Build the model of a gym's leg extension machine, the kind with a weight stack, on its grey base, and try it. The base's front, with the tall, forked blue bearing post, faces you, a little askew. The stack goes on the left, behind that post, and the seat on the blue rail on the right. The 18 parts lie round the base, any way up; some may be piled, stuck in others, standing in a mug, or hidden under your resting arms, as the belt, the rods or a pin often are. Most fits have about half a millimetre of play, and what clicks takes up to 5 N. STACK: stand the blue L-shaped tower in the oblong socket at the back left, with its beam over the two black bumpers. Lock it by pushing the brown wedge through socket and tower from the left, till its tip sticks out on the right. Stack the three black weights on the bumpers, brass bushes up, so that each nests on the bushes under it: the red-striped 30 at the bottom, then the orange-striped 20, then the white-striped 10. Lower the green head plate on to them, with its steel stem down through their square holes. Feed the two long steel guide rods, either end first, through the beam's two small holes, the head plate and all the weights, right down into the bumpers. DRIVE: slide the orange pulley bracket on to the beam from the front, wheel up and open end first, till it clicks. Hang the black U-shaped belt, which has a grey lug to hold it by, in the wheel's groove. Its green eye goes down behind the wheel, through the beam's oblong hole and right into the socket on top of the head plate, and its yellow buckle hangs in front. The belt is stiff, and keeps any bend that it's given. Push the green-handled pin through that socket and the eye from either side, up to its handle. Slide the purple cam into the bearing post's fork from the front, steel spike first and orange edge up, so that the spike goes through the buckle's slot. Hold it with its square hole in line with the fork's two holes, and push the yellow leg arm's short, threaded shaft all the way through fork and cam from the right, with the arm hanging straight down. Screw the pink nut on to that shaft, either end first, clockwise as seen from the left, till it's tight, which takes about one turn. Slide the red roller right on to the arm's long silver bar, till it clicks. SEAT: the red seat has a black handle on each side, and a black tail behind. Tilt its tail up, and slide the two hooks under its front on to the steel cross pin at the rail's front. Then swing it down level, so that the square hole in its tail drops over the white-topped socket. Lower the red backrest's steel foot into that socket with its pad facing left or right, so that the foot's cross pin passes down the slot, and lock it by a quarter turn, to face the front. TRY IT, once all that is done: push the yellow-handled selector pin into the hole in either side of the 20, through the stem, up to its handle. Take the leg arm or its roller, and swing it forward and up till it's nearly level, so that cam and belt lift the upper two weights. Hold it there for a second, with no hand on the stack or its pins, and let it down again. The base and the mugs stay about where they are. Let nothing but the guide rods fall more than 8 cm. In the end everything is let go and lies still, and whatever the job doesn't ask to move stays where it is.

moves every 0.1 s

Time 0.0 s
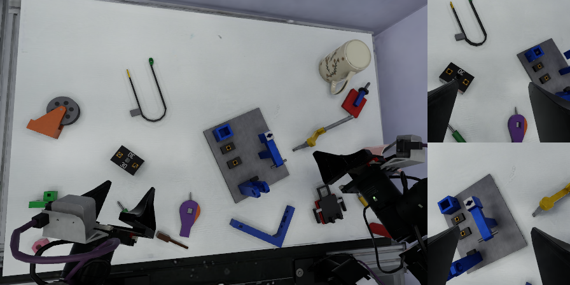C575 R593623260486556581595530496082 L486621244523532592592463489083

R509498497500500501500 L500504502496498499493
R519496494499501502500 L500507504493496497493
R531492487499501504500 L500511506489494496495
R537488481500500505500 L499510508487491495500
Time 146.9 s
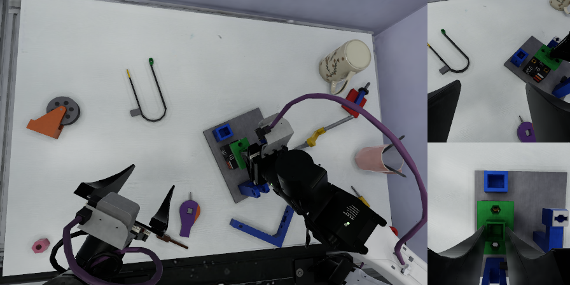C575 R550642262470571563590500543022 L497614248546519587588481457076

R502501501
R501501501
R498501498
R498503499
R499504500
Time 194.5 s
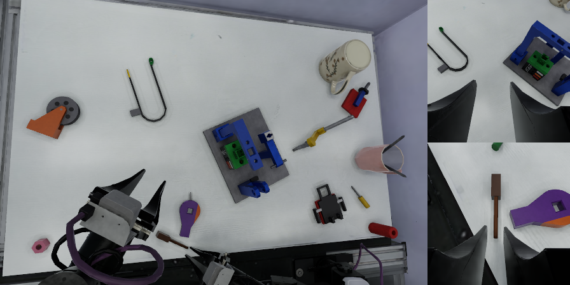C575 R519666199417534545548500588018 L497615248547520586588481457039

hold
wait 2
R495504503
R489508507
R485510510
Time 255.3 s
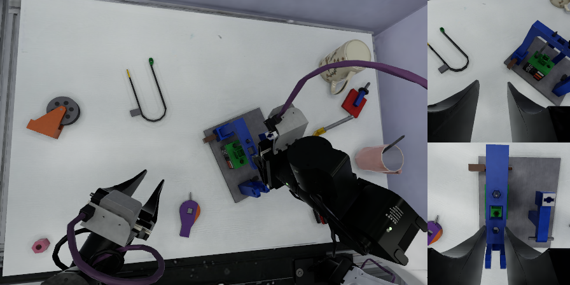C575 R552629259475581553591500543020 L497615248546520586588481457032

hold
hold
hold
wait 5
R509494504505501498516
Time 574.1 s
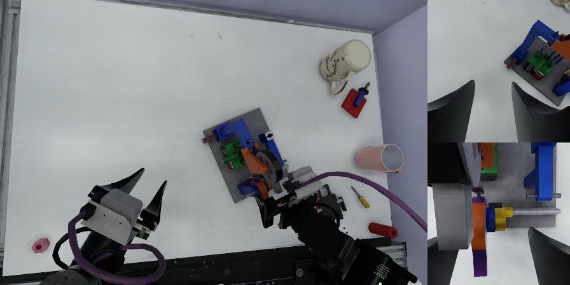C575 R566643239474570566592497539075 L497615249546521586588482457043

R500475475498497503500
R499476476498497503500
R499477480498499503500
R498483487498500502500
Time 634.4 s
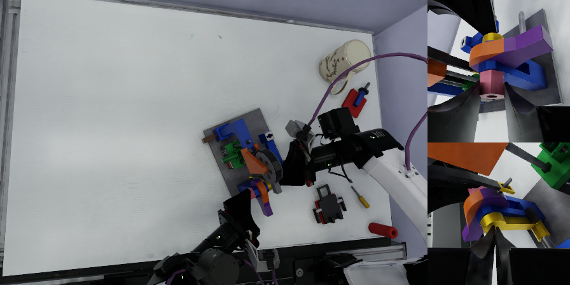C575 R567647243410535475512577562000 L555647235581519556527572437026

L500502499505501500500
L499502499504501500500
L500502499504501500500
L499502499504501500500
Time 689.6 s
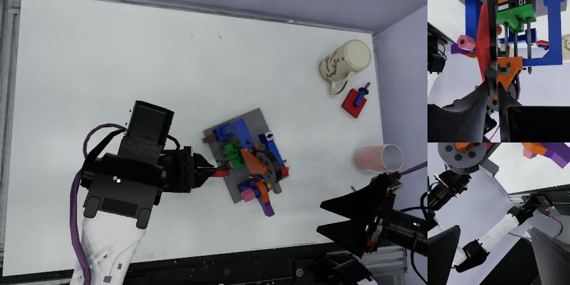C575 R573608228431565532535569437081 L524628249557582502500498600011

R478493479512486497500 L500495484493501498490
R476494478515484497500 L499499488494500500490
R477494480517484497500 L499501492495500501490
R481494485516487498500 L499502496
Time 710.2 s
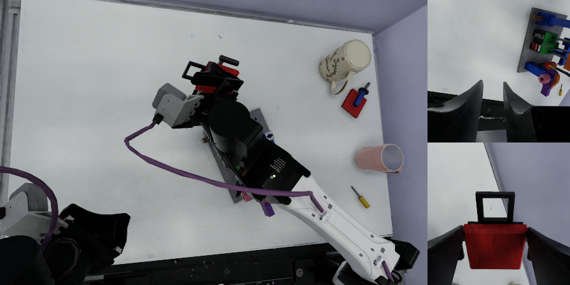C575 R521626299462544582530422555072 L482621230520579559569446549023

R524492501488500508490
R529482499490501508490
R532477495491501508490
R538479494490501508490
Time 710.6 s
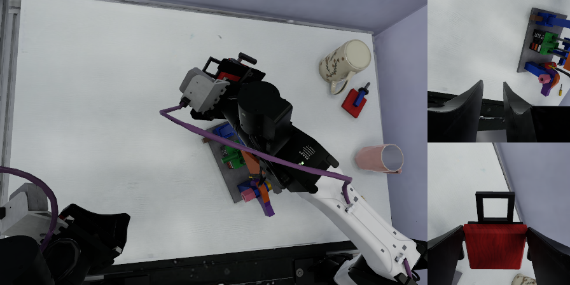C575 R531623301463550578536430561072 L482621230520579559569446549023

R528485493492500506490
R534494492490501505490
R535503489488501503490
R541510486485501503490
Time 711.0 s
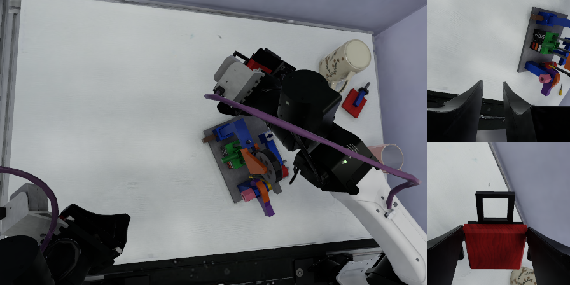C575 R542618302463552577541435564072 L482622230520579558569447549023

R529508487487501503490
R532503486488502504490
R533501483488502505490
R539503479486502505490
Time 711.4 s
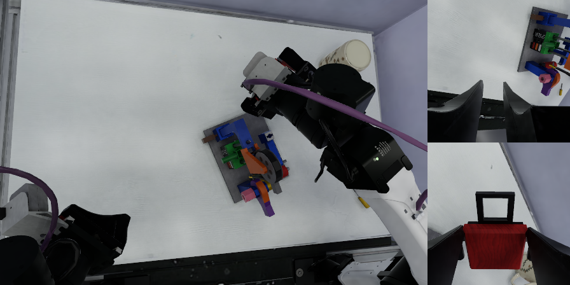C575 R553617300464558574545441568072 L482622230520579558569447549023

R529503481488501505490
R531502481488502505490
R531506477487502506490
R536510472484502506490
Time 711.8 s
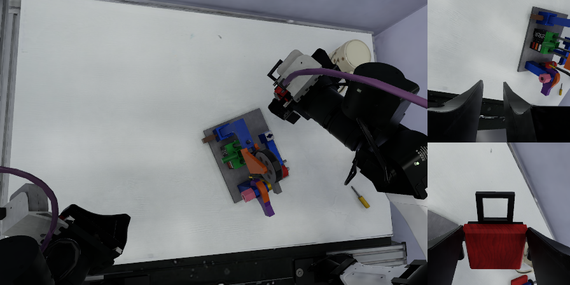C575 R564615297465561571550448570072 L482622230520579558569447549023

R539509468483503507490
R540505467483504508490
R537506464483504509490
R522509470486502507490
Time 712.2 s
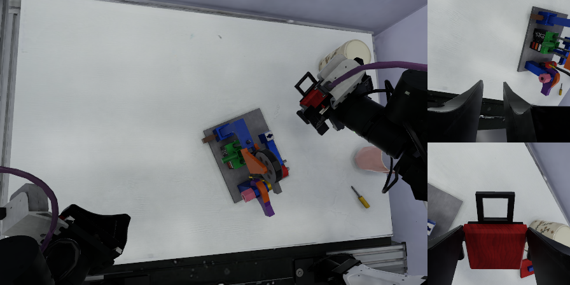C575 R579612291466566567557458571072 L482622230520579558569447549023

R520512467485502507490
R520513465484502508490
R526514460482503509490
R521511467485503508490
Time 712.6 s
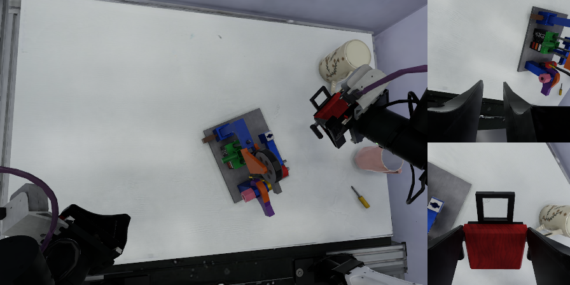C575 R587612284465570562562468571072 L482622230520579558569447549023

R520509465486504509490
R516511461484504510490
R519515455482504511490
R520517450479508513490
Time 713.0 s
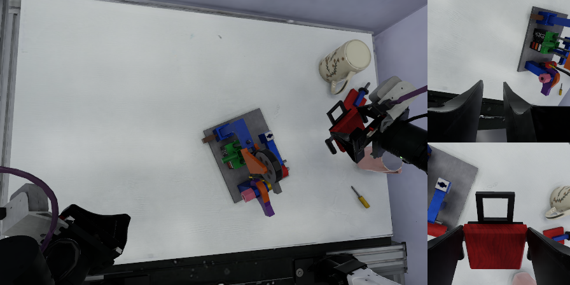C575 R595611275464572559569478569072 L482622230520579558569447549023

R517521447478511515490
R505520458481508512490
R493528465480510512490
R485535472479512511490
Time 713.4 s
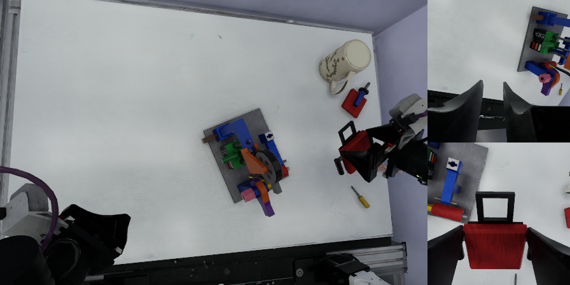C575 R600614265464576555578492562072 L482622230520579558569447549023

R478547478479516509490
R471549485481518506490
R472541494486517504490
R471538502491518503490
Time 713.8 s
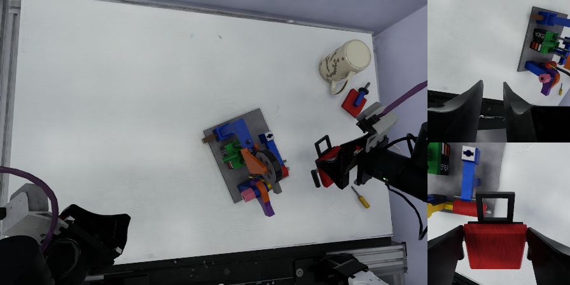C575 R593625260467582547585504552072 L482622230520579558569447549023

R472541507492519501490
R470546508492518500490
R476540506493514500490
R481535505495513500490
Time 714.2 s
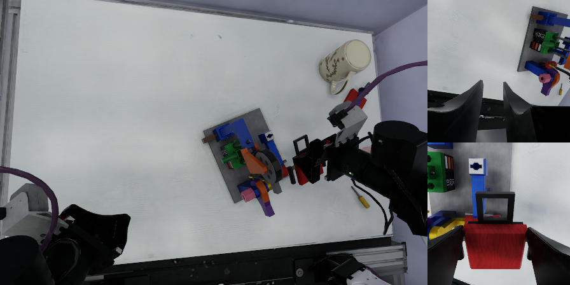C575 R585634261473584548591506541072 L482622230520579558569447549023

R485529503496513500490
R484528502496511500490
R484530500496509499490
R488530499495508499490
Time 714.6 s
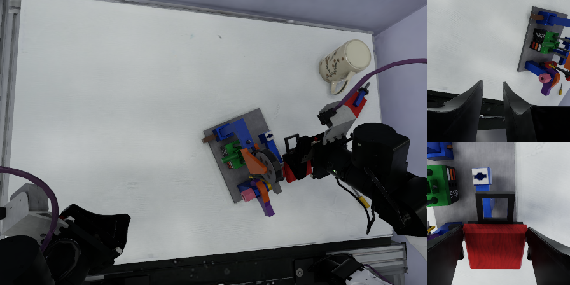C575 R580637262477583551594506533072 L482622230520579558569447549023

R492526498495507499490
R493523498495506499490
R493523498496505499490
R492525496495505499490
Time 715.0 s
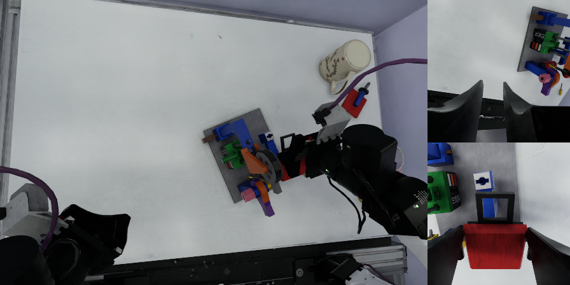C575 R578639263479583552596506529072 L482622230520579558569447549023

R491527495495504498490
R493525495495504498490
R496523496495503498490
R498520496495502498490
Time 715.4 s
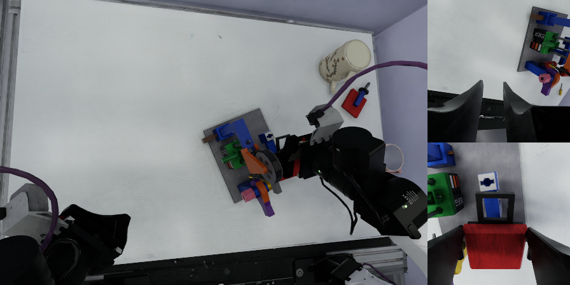C575 R576641263480583553596506527072 L482622230520579558569447549023

R499519496495502498490
R499519496494501498490
R499519495494501498490
R499518495495501499490
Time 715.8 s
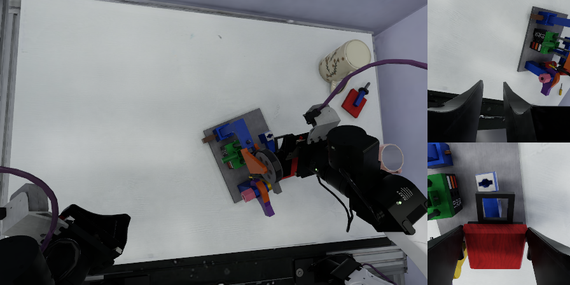C575 R576644262482584551597505525072 L482622230520579558569447549023

R500512495496500499490
R500503497
R499498500
R499498500
R499498500
R499498500
R499498500
R499498501
R499498500
R499498501
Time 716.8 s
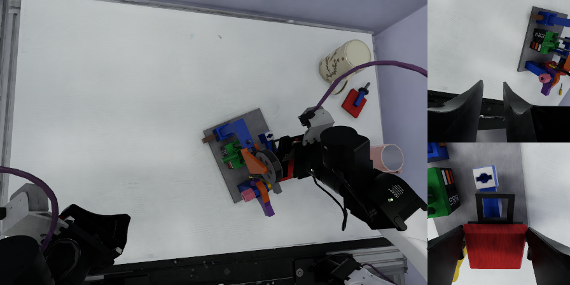C575 R576646261483585549597505525072 L482622230520579558569447549023

R499498501
R500497501
R500497501
R500498500
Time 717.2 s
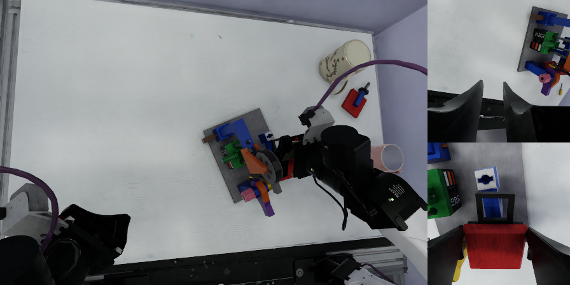C575 R576645262482585549597506525072 L482622230520579558569447549023

hold
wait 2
R501502502
R501505506498501500490
R500505508
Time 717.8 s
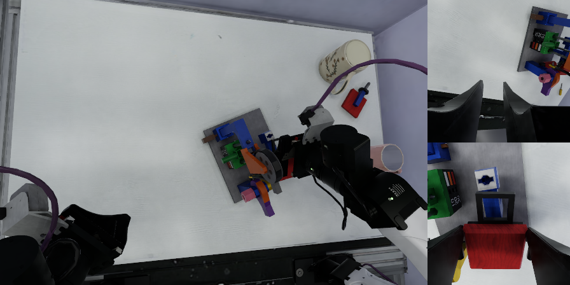C575 R576646262482585549597506525072 L482622230520579558569447549023

R499504509
R500502508
R501499507
R503499507
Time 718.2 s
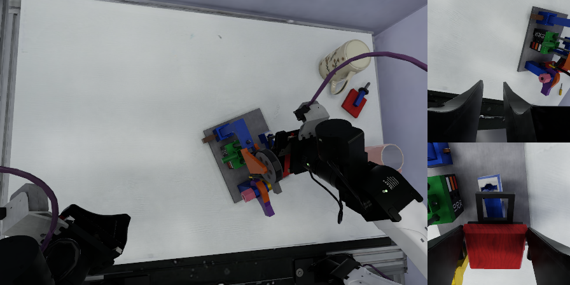C575 R574647264482586548597506525072 L482622230520579558569447549023

R505500506
R507501505
R508501504
R507501504
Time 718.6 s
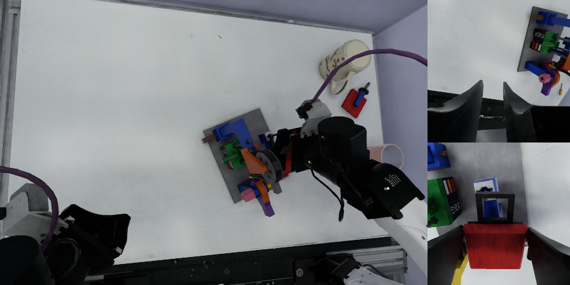C575 R575646265483586548597506524072 L482622230520579558569447549023

R507500504
R503500504500497499490
R500499505500496498490
R497499505501494498490
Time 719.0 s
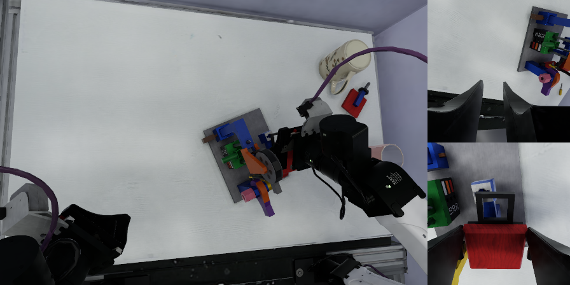C575 R576646266482586548597506525072 L482622230520579558569447549023

R496499505501493498490
R496500504501493497490
R495499505501492497490
R494499504501492497490
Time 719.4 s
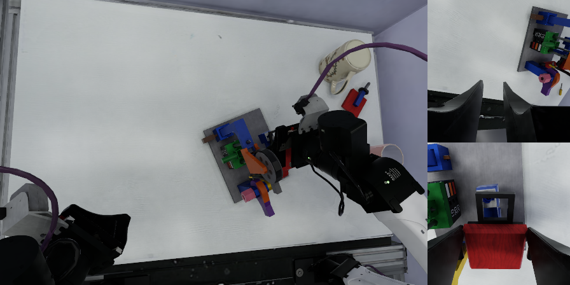C575 R574646267481586547595504531072 L482622230520579558569447549023

R493499503501491497490
R493499503502491497490
R493498503502491498490
R494498503502493499490
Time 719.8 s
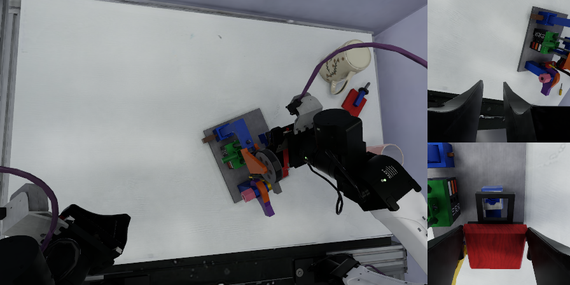C575 R573646267480587546593502537072 L482622230520579558569447549023

R496498504502495499490
R497498504502497500490
R497498504
R497498503
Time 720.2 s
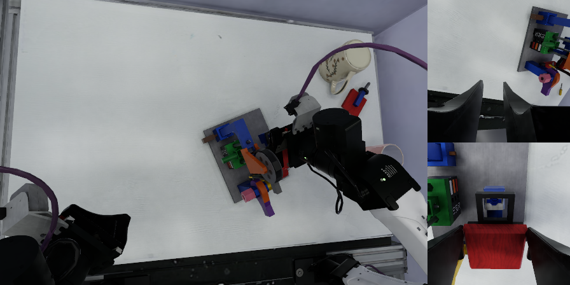C575 R573646267480587545592501539072 L482622230520579558569447549023

R498498504
R498498504
R498498503
R498498503
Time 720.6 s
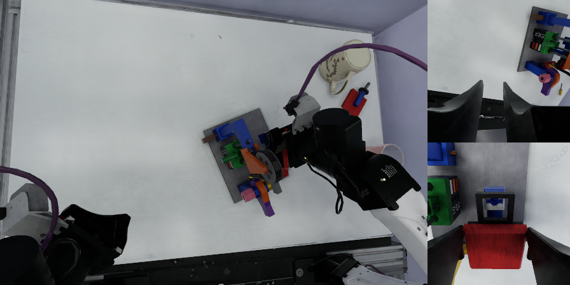C575 R573646267479587545591501540072 L482622230520579558569447549023

R498498503
R498498503
R498499503
R498499503
R499500504498500499490
R499502504495500498490
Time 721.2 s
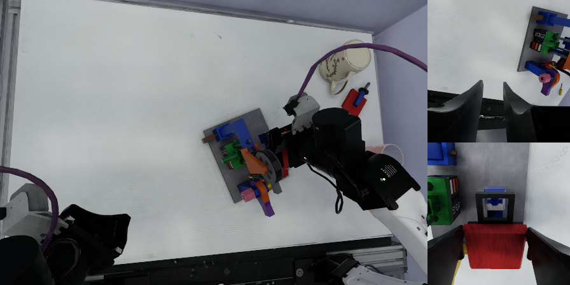C575 R573646267480588544591501541072 L482622230520579558569447549023

R499503505493501497490
R500504505492501497490
R501504504493501498490
R501504504493501498490
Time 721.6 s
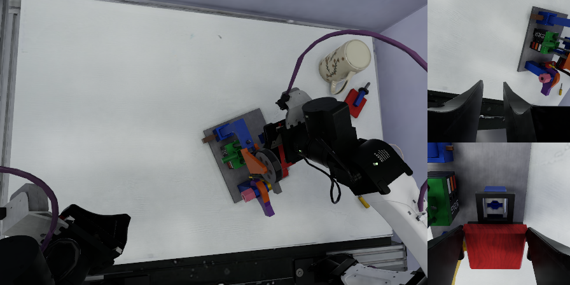C575 R572647268484592536591500541072 L482622230520579558569447549023

R500503503493501498490
R500503502493500498490
R500503502493500499490
R501503502493501499490
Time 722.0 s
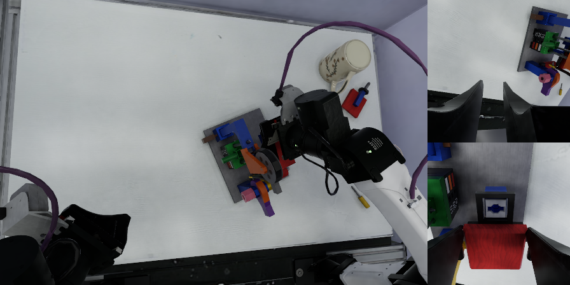C575 R572649268487595530591499541072 L482622230520579558569447549023

R501503502493501499490
R501503502493501499490
R501503501493501499490
R501503501494501499490
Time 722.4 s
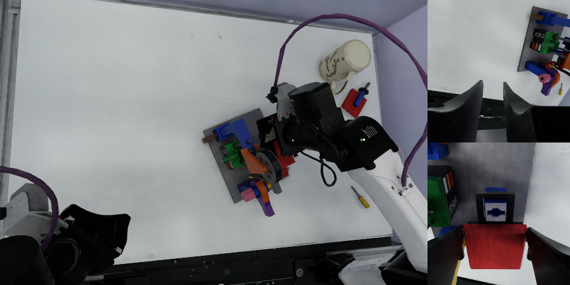C575 R572650269490597523591499541072 L482622230520579558569447549023

R501502501495501500490
R501502501497501500490
R501502501
R501502501
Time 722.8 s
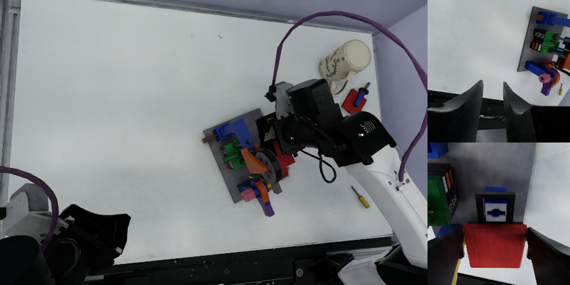C575 R572650269491597521591500541072 L482622230520579558569447549023

R502502501
R502502501
R501502501
R501502501
R501502501
R501502501
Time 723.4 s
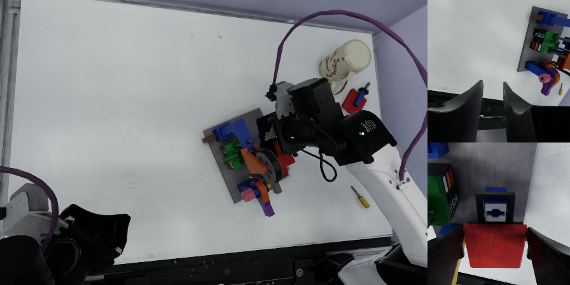C575 R572650269490597520591501541072 L482622230520579558569447549023

R501502501
hold
hold
R500501500500500500514
R500500500500500500510
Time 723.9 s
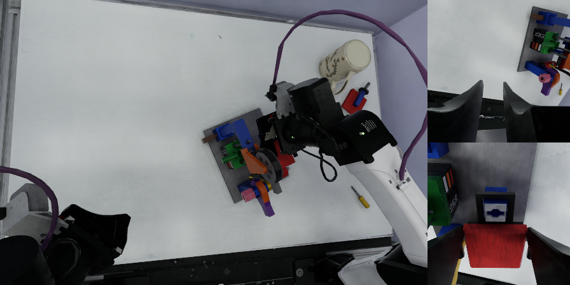C575 R571650270490597521591501541076 L482622230520579558569447549023

R500500500500500500510
R502500495
R505498490496500498500
R506498488496500498500
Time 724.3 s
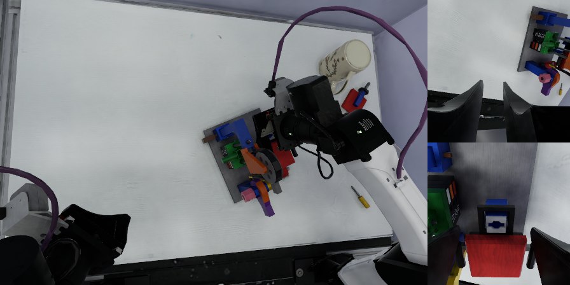C575 R570650272488596524591501541081 L482622230520579558569447549023

R506498488495500498500
R506499488495500498500
R505499489496500498500
R503498493
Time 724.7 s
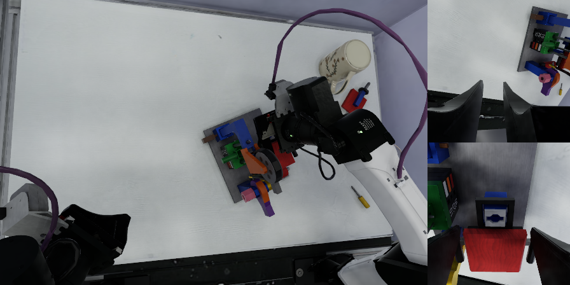C575 R571650270490597521591501541081 L482622230520579558569447549023

R502492495
R501486495
R501479496
R501474495
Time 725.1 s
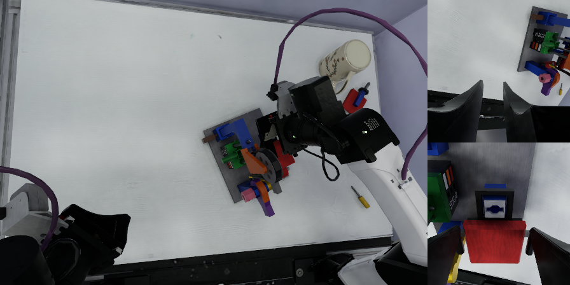C575 R572648269491598519591501541081 L482622230520579558569447549023

R501473494
R502474493
R501480494
R501485495
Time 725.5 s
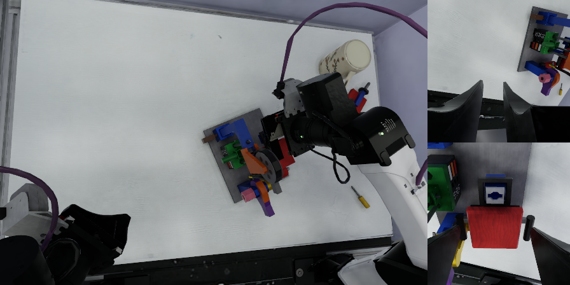C575 R573642268491598519591501541081 L482622230520579558569447549023

R500490497
R499492498
R498492499
R498492500
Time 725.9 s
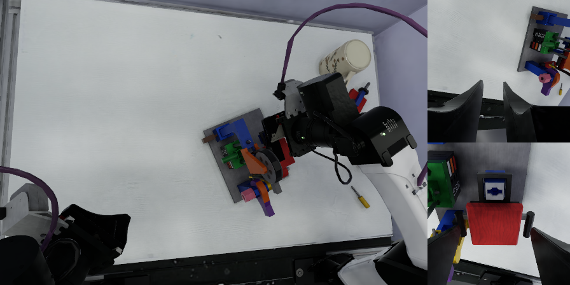C575 R573642267491598518591501541081 L482622230520579558569447549023

R498493500
R499493500
R499494501
R499497501
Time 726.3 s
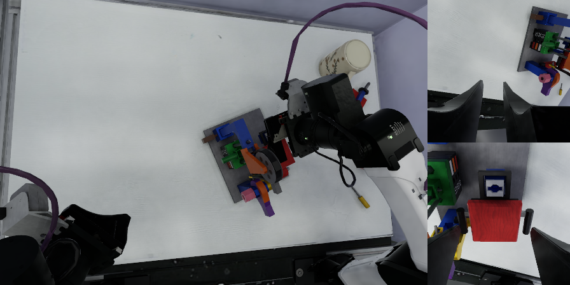C575 R573640267490598520591501541081 L482622230520579558569447549023

hold
R499502502
R499502502
R499502502
R499502501
R499502502
R500502502
R499502502
R499502501
R508500506503500499462
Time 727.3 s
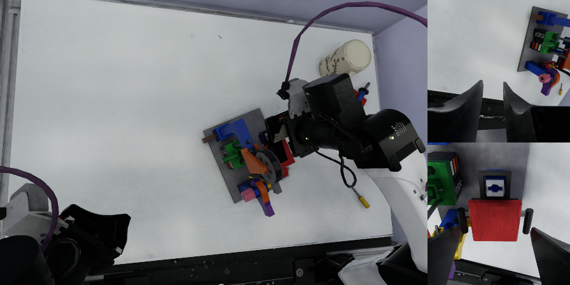C575 R573640267490597520591501541076 L482622230520579558569447549023

R519499510506501499462
R532498516511502497472
R543498518514503496500
R543496520515503495500
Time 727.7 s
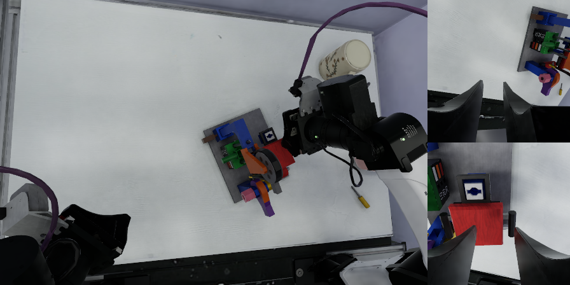C575 R580640270491596528593499537043 L482622230520579558569447549023

R541500525516505495500
R539507529516506495500
R539515530514508494500
R541517530514510494500
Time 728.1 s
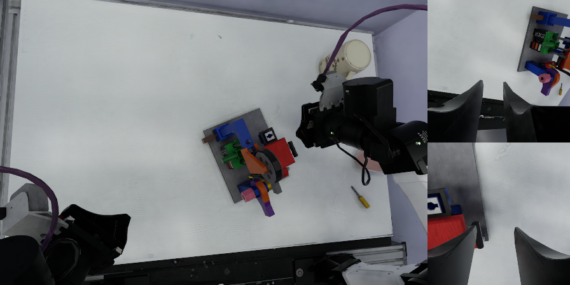C575 R591642277495592540596492529043 L482622230520579558569447549023

R541514531514511495500
R540512528515511495500
R541511528515512496500
R542512527515513496500
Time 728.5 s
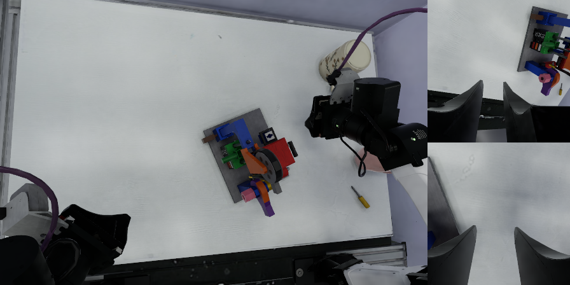C575 R603648285503587549598488516043 L482622230520579558569447549023

R539512526513513497500
R541513524513514497500
R542514523514515497500
R539516519512515497500
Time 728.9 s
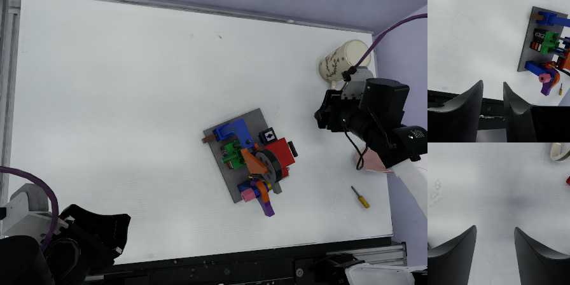C575 R614652291510582557599486502043 L482622230520579558569447549023

R542515517513516497500
R543513519514517498500
R538513515513515498500
R541513514514517498500
